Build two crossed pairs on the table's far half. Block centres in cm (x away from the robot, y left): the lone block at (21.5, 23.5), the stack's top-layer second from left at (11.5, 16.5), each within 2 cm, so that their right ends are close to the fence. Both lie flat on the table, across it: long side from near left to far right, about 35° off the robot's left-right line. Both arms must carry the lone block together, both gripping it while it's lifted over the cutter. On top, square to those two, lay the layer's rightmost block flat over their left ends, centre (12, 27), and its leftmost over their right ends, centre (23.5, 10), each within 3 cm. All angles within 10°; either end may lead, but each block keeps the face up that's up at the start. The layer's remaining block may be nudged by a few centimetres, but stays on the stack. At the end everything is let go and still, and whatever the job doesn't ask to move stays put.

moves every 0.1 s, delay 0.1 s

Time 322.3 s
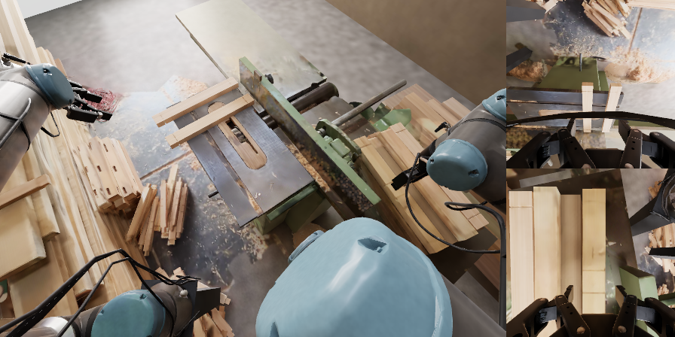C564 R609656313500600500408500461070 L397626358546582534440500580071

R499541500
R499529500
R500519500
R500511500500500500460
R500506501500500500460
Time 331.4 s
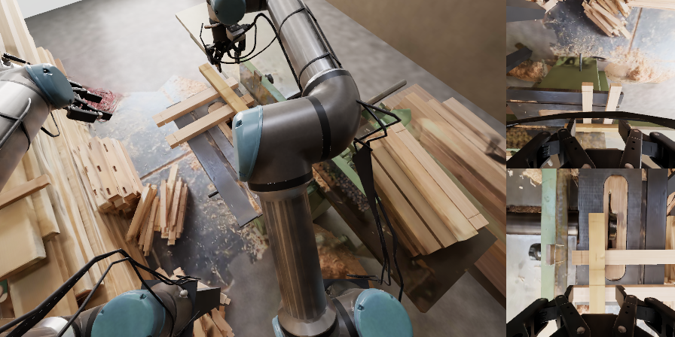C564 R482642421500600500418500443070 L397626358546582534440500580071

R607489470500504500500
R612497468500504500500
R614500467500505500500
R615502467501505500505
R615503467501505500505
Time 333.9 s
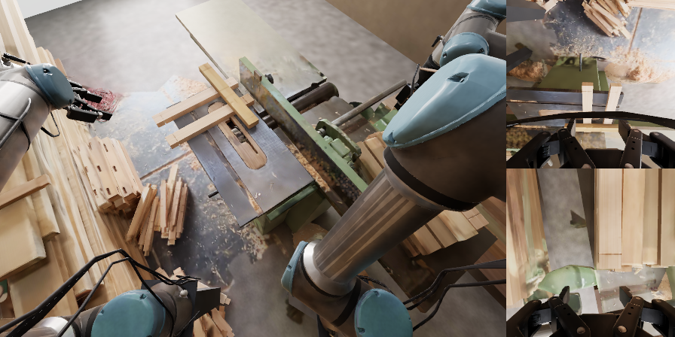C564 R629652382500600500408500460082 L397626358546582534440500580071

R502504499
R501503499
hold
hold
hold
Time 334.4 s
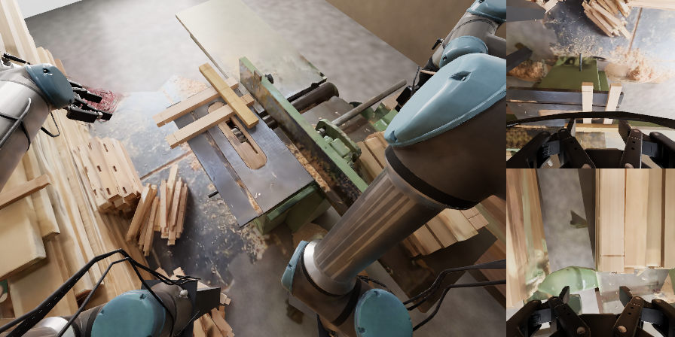C564 R630653382500600500408500460082 L397626358546582534440500580071

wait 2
R501506501
R502514501
R503529502
R503541502
R506541495
R508538488
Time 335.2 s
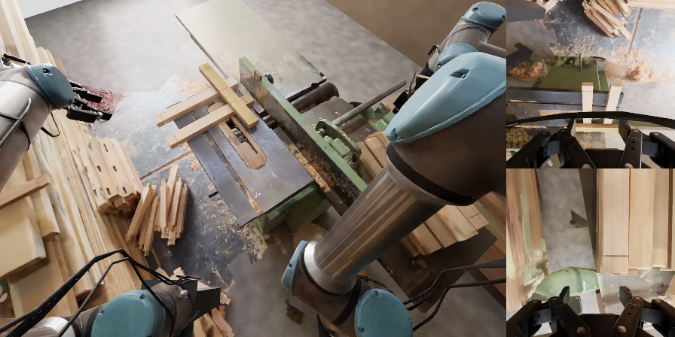C564 R631660382500600500408500460082 L397626358546582534440500580071

R511527478
R513517471
R513509469
R513502470
R503500477
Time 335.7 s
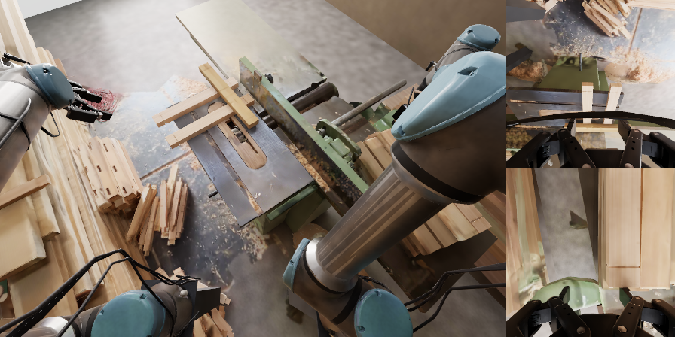C564 R634667376500600499408500460082 L397626358546582534440500580071

R494499484
R483499487
R476499488
R473499488
R473498488
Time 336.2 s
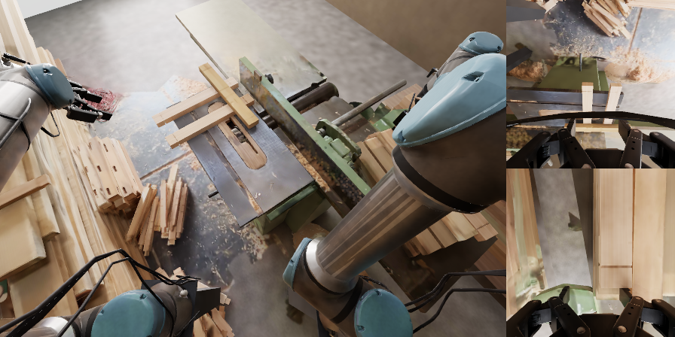C564 R631667370500600499408500460082 L397626358546582534440500580071

R480498491
R486498494
R492499497
R496499499
R498499500
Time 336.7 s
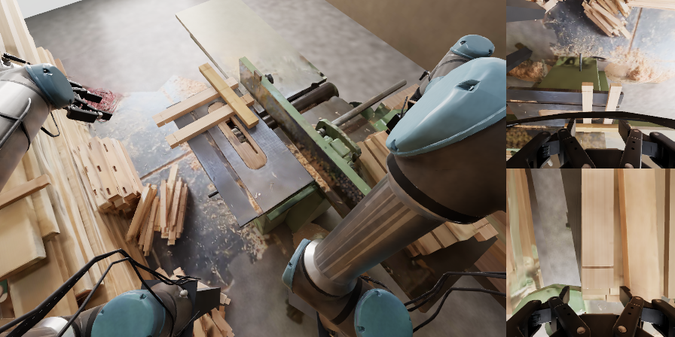C564 R626667368500600499408500460082 L397626358546582534440500580071

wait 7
R503500492
R506500484
R512499468
R517499454
R523499440500500500482
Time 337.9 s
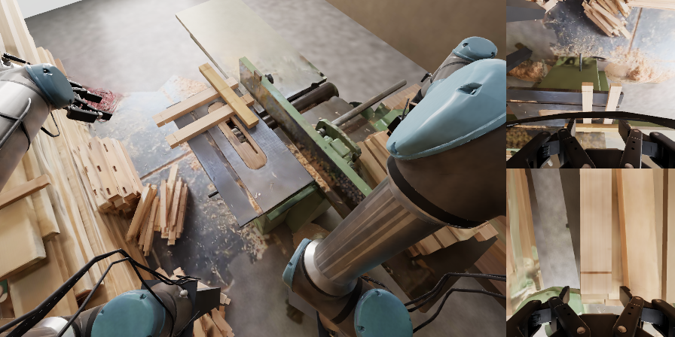C564 R627667363500600500408500460082 L397626358546582534440500580071

R528499429500500500482
R530499425500500500478
R531499424500500500478
R531500425500500500492
R530500427
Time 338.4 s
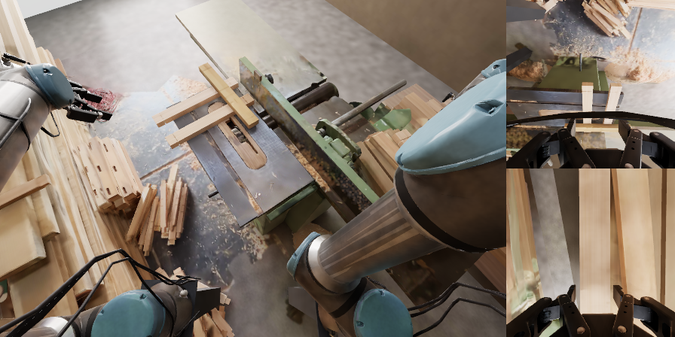C564 R635666345500600500408500460062 L397626358546582534440500580071

R526500437
R521500448
R514501464
R509501478
R505501488500500500460
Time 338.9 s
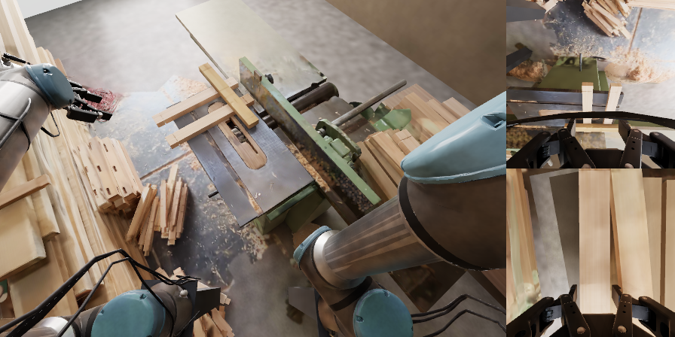C564 R643666327500600500408500460060 L397626358546582534440500580071

R502501494500500500460
R501501497500500500460
hold
R500500499500500500460
R500500499500500500460
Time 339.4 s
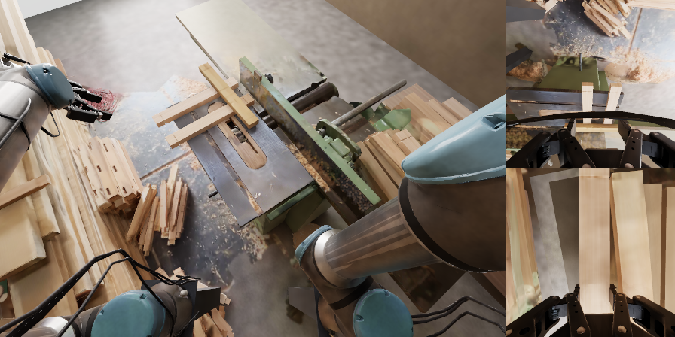C564 R644666325500600500408500460048 L397626358546582534440500580071

R500492500500500501460
R499484500
R499463500
R500445502
R501443501
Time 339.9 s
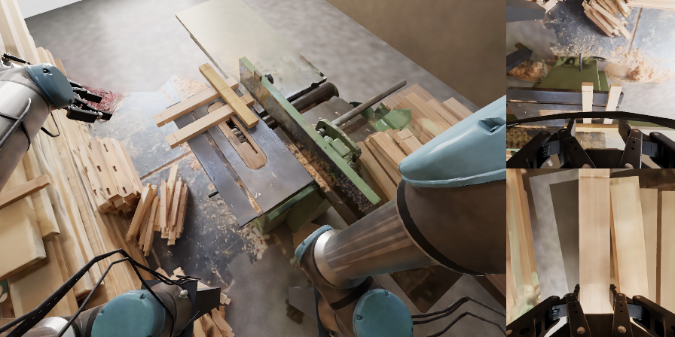C564 R643661325499600500408499460048 L397626358546582534440500580071

R501446501
R500461501
R500475501
R500485502
R500492502
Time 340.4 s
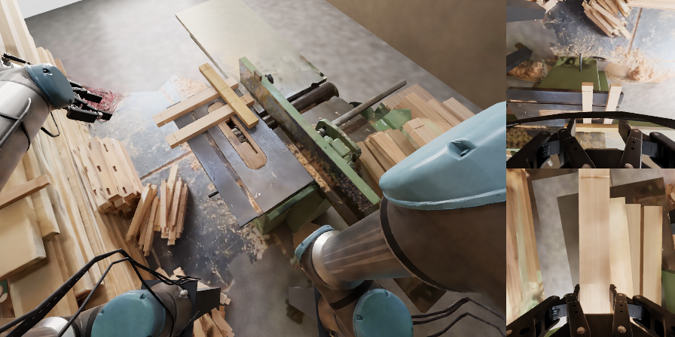C564 R644649325499600500408499460048 L397626358546582534440500580071

R500495502
R500497502
R500498501
hold
hold
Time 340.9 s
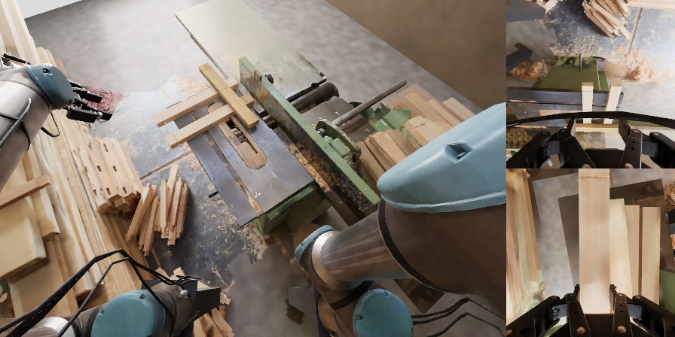C564 R644648325499600500408499460048 L397626358546582534440500580071

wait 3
R493500503
R485498505
R463495513500499500490
R442493520
R420491528500498500490
R404489533500497500490
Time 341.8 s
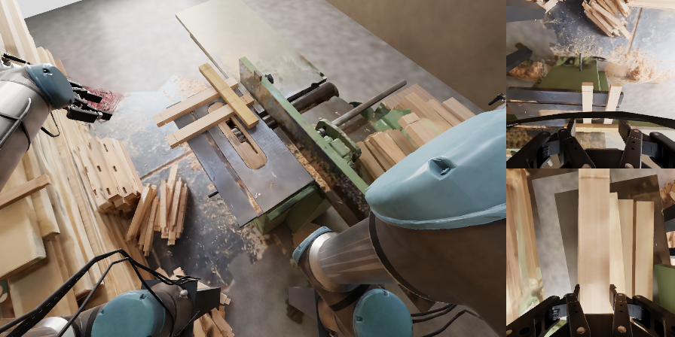C564 R634646329500600500408500460048 L397626358546582534440500580071

R393489537500497500490
R386489538500497500490
R383491539500497500490
R382492539500497500490
R381493539500497500490
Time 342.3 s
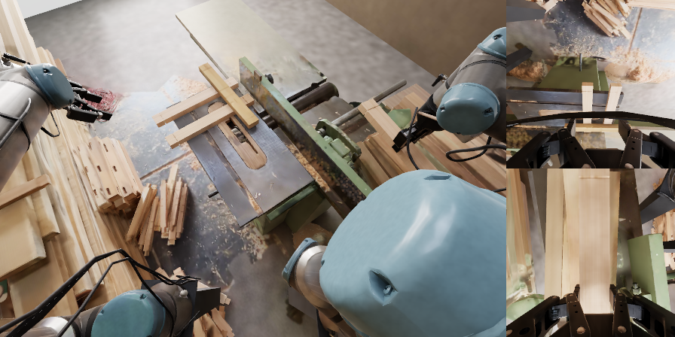C564 R601643340500600500410500457048 L397626358546582534440500580071

R381494540500497500490
R381495540500497500490
R381497540499496500490
R381499540499496500490
R381501540499496500490
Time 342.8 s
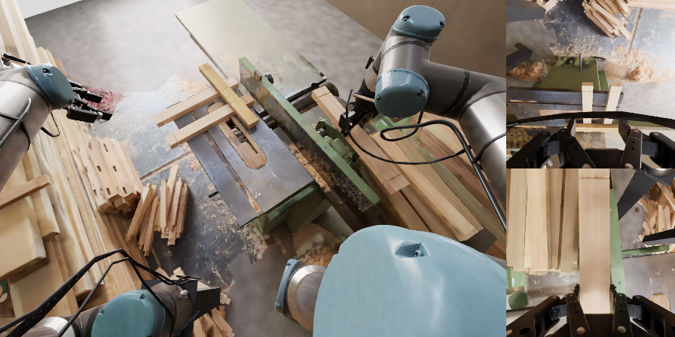C564 R566641352500600500411500454048 L397626358546582534440500580071

R381502540500496500490
R381504540500497500490
R381505540500497500490
R381505541500497500490
R380506541500497500490
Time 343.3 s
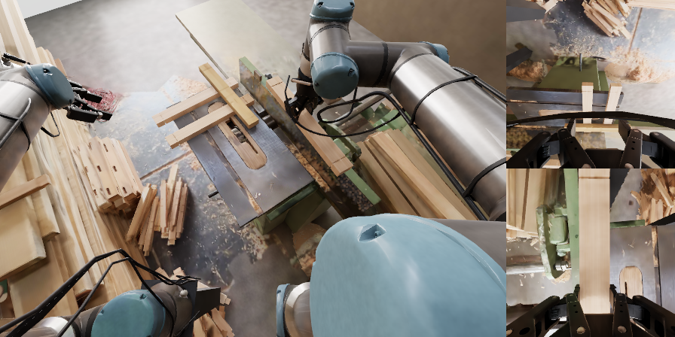C564 R530641365500600500413500451048 L397626358546582534440500580071

R380506541500496500490
R380507541499496500490
R380507540499496500490
R381507540499497500490
R381507540500497500490
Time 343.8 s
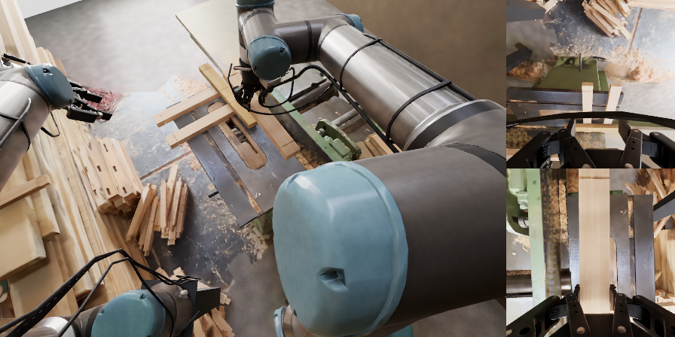C564 R494643377500600500415500447048 L397626358546582534440500580071

R381507540500497500490
R381507540500496500490
R382510540500496500490
R383513540500496500490
R391529536500497499490
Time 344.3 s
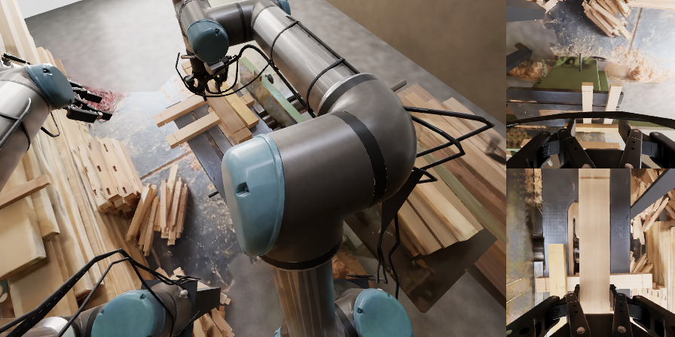C564 R459644390499600500417500444048 L397626358546582534440500580071

R400544533
R421565525500498499490
R439580519
R461583512
R476580508
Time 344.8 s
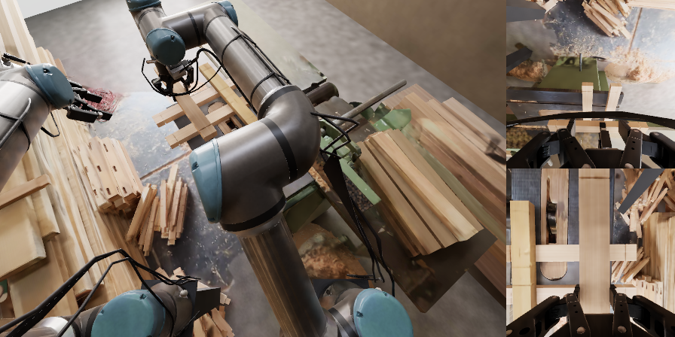C564 R433660398500600500418500442048 L397626358546582534440500580071

R488564504
R495550502
R498534500
R500521500
R500512499
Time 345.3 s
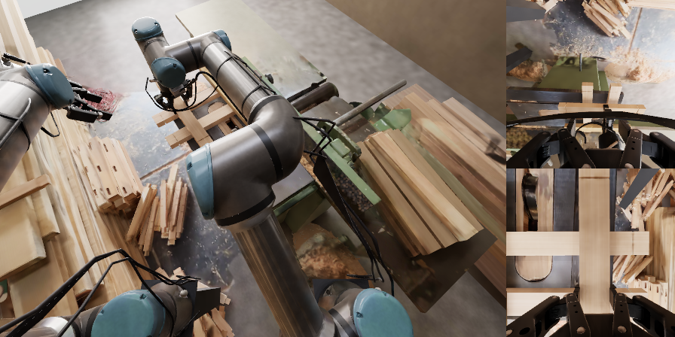C564 R430675399500600501418500442048 L397626358546582534440500580071

R501507499
R501505499
R501504499
R500503500
hold
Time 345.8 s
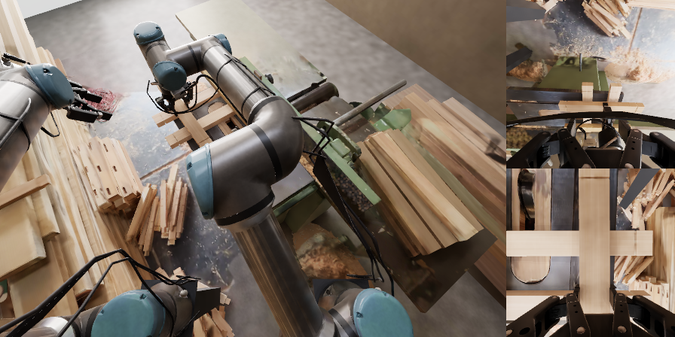C564 R430678399500600500419500442048 L397626358546582534440500580071

hold
hold
R500498501
R500497500
R500498500
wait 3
R500498500500500501523
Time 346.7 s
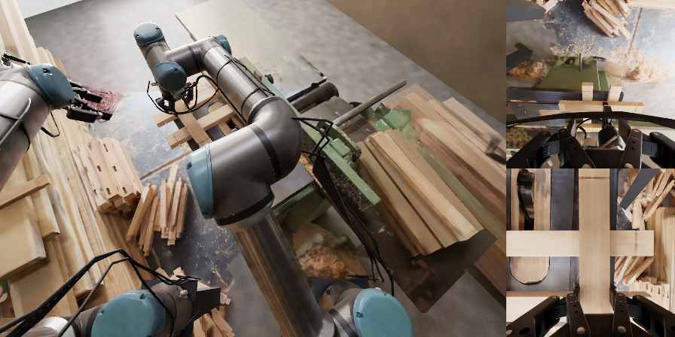C564 R430678399500600500419500442048 L397626358546582534440500580071

R500498500500500501523
R500498500500500500523
R501500500500500500523
R501492500499500500518
R501483500
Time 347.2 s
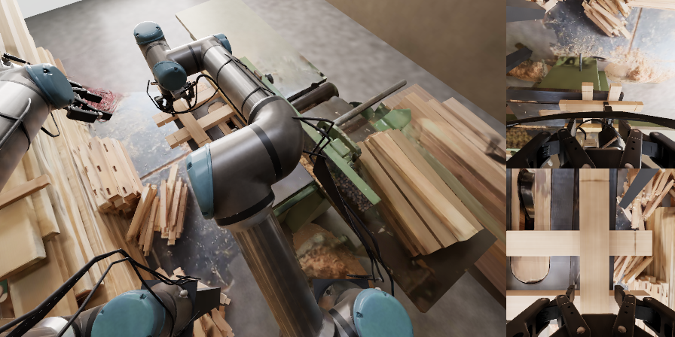C564 R430677399500600500419500442070 L397626358546582534440500580071

R500458500
R500434500
R500415500
R500403500
R500414500
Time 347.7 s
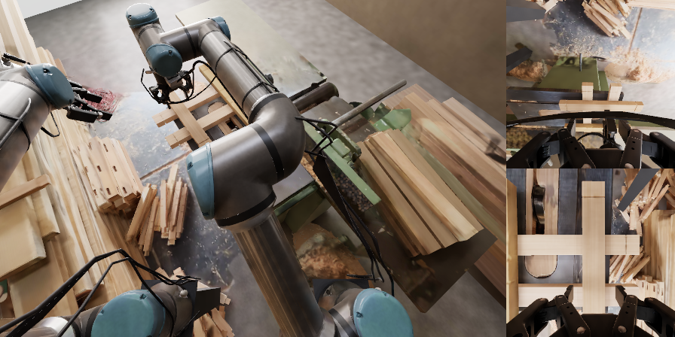C564 R430663399500600499419500442070 L397626358546582534440500580071

R500428499
R500455499
R500475499
R500488499
R500496499
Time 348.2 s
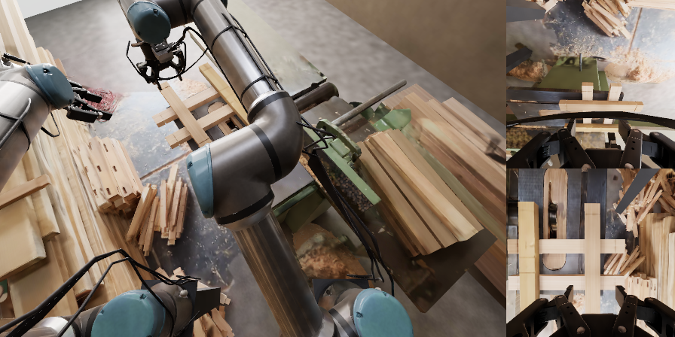C564 R430643399500600500419500442070 L397626358546582534440500580071

hold
hold
R500503500
R500503500
hold
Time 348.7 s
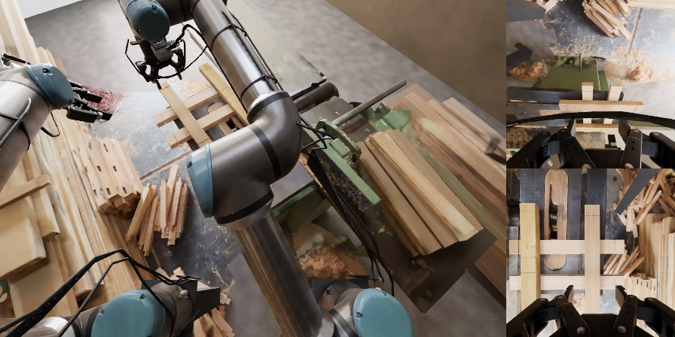C564 R430642399500600500419500442070 L397626358546582534440500580071

hold
hold
hold
hold
hold
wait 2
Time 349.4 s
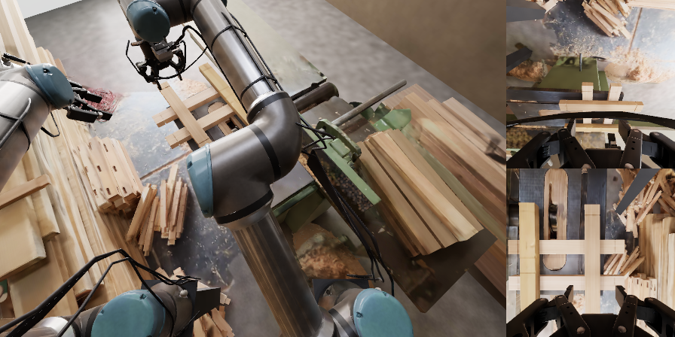C564 R430643399500600499419500442070 L397626358546582534440500580071

hold
hold
hold
hold
hold
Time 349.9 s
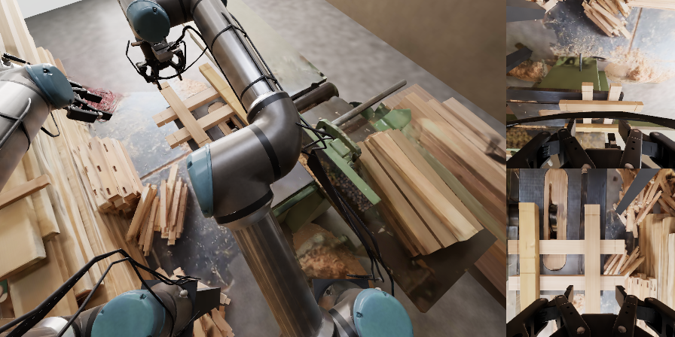C564 R430643399500600499419500442070 L397626358546582534440500580071

hold
